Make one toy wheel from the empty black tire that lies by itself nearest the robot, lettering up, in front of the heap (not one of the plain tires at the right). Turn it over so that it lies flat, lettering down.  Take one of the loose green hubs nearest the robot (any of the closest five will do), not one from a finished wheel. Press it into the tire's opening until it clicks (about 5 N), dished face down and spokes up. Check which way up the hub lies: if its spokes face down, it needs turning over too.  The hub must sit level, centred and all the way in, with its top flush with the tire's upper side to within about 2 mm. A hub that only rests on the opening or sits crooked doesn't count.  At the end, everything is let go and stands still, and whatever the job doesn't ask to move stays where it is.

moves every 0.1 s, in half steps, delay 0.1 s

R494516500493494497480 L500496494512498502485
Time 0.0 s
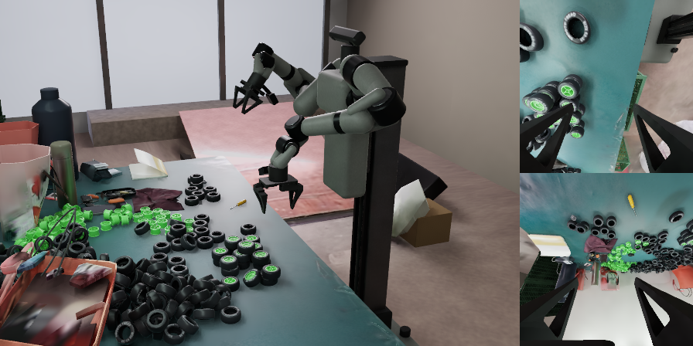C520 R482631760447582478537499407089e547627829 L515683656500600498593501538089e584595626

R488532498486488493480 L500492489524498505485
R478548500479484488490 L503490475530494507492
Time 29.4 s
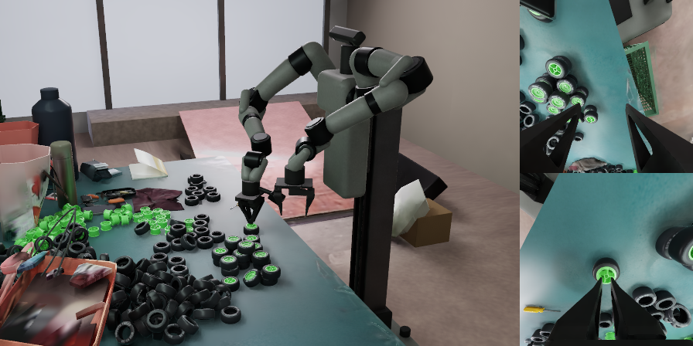C520 R495701675500600500459500409013e495623761 L526676634500600500600500493066e602576634

R500508500
R500512500
R500514500
R503516499
R503514497
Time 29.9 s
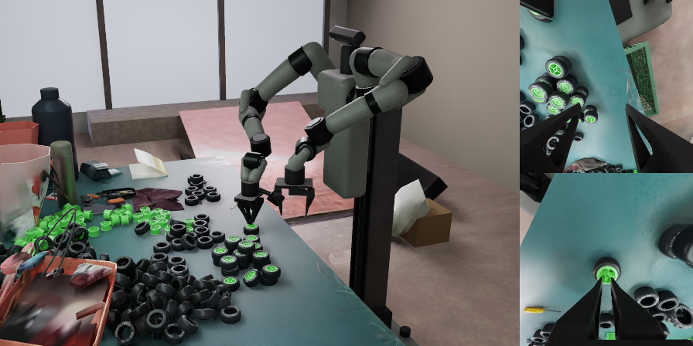C520 R494702676500600500458500409013e496624761 L526676634500600500600500493066e602576634

R504512495
R505514493
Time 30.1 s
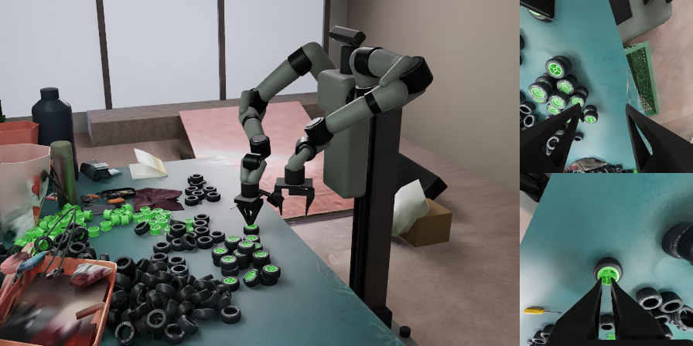C520 R494703676501600501457501410013e496624761 L526676634500600500600500493066e602576634

R507514492
R507514494
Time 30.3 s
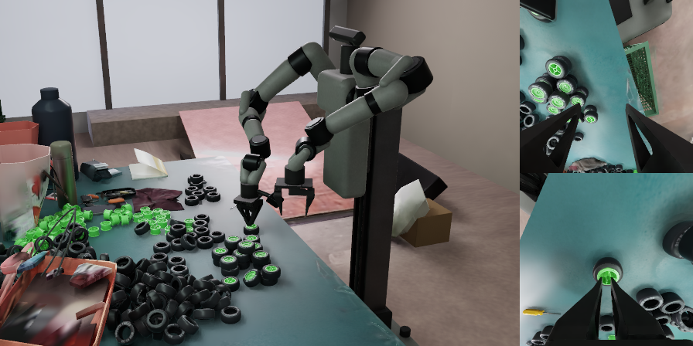C520 R494704676500600501457501410013e496624761 L526676634500600500600500493066e602576634

R507516494
R507516494
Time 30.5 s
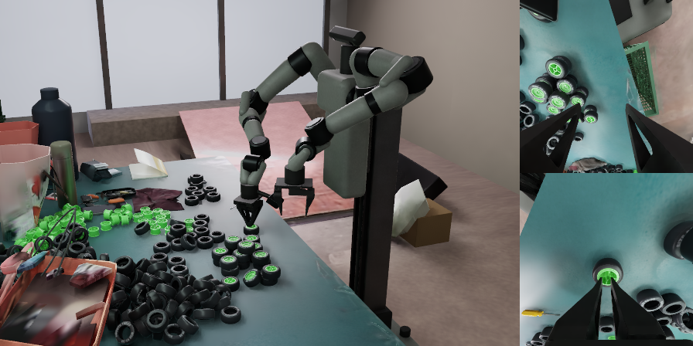C520 R494705676500600501457501410013e496625761 L526676634500600500600500493066e602576634

R507514492
R507516492
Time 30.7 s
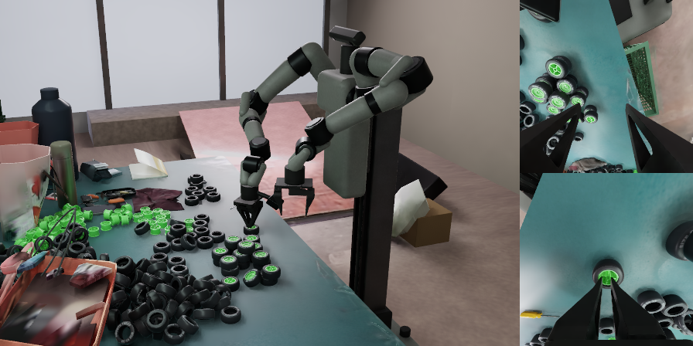C520 R494705676500600501457501410013e496625761 L526676634500600500600500493066e602576634

R507518494
R507518494
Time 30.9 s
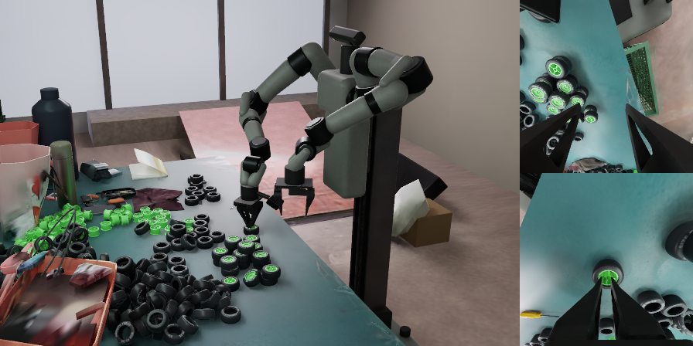C520 R494705676500600501457501410013e496625760 L526676634500600500600500493066e602576634

R500500500500500500500
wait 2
R503502497
R503490497
R503478497
R495454502500500500540
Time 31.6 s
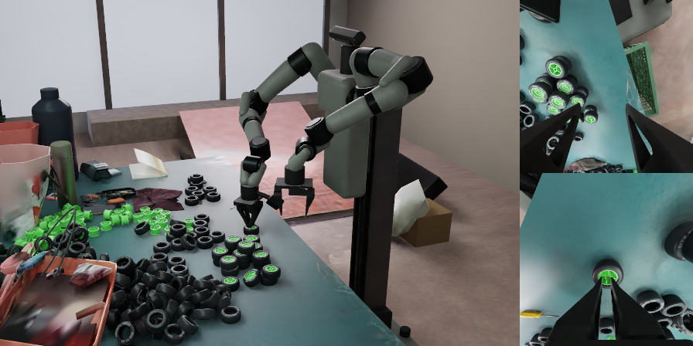C520 R494705676500600501458501409013e496625761 L526676634500600500600500493066e602576634

R485436507500500500540
R467430513500500500540
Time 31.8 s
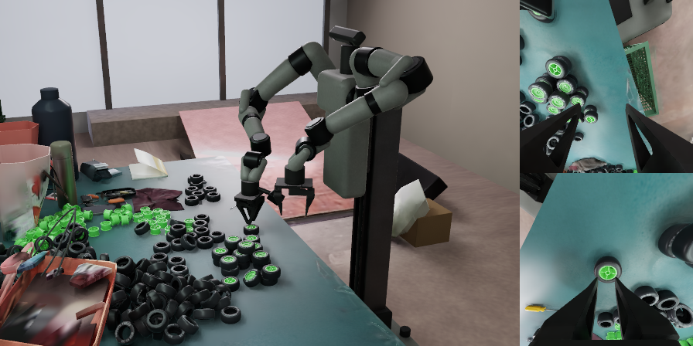C520 R494700676500600500458500409037e495622761 L526676634500600500600500493066e602576634

R461436518500500500523
R470456519502500501512
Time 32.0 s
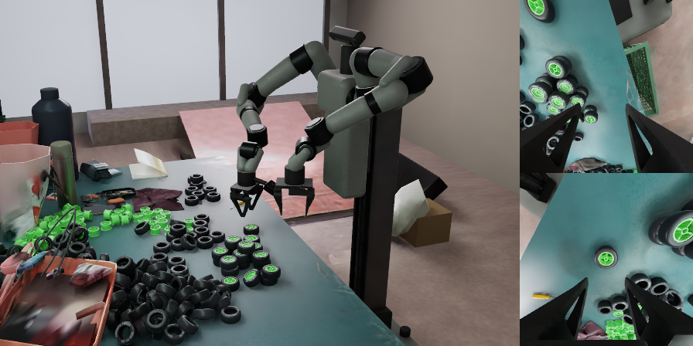C520 R490692677500600500458500409062e494618764 L526676634500600500600500493066e602576634

R482470515
R495486507
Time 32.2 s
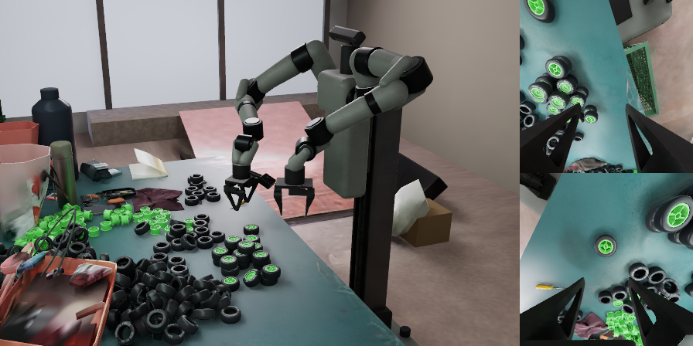C520 R487688678499600500457500410069e493615766 L526676634500600500600500493066e602576634

R499494502
hold
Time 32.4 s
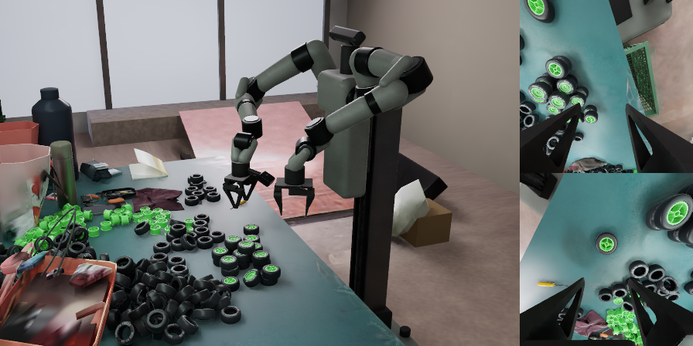C520 R486687679499600501457500410069e493615766 L526676634500600500600500493066e602576634

hold
hold
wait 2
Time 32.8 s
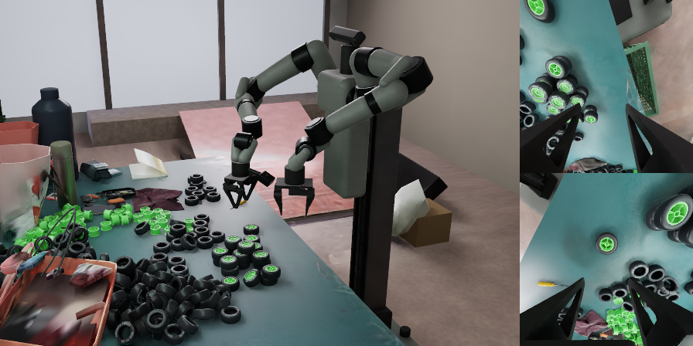C520 R486687679499600501457500409069e493615766 L526676634500600500600500493066e602576634

hold
hold
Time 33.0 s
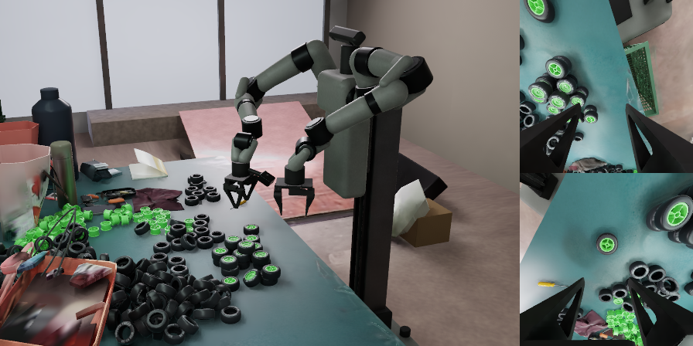C520 R487687679500600501458500409069e493615766 L526676634500600500600500493066e602576634

hold
hold
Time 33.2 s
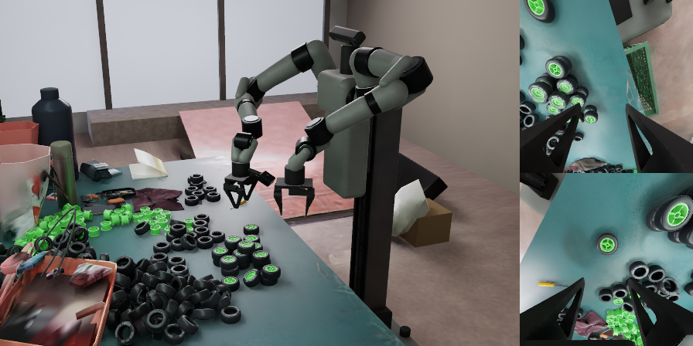C520 R487687679500600501458501409069e493615766 L526676634500600500600500493066e602576634

hold
hold
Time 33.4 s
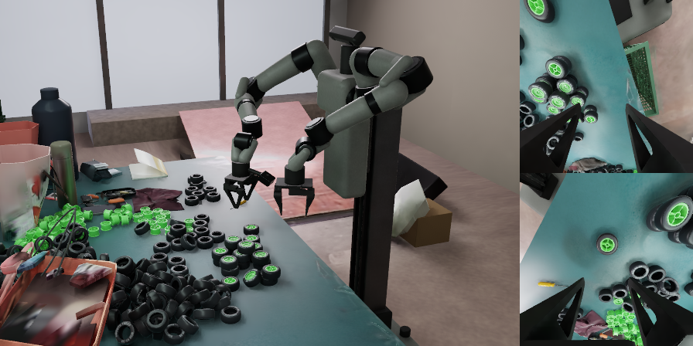C520 R487687679500600501458501409069e493615766 L526676634500600500600500493066e602576634

hold
hold
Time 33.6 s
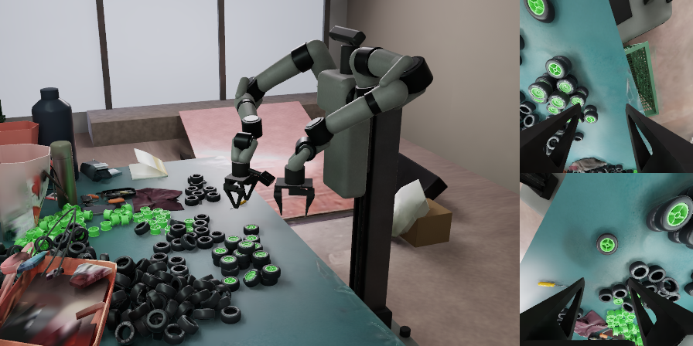C520 R487687679500600501458501409069e493615766 L526676634500600500600500493066e602576634

done
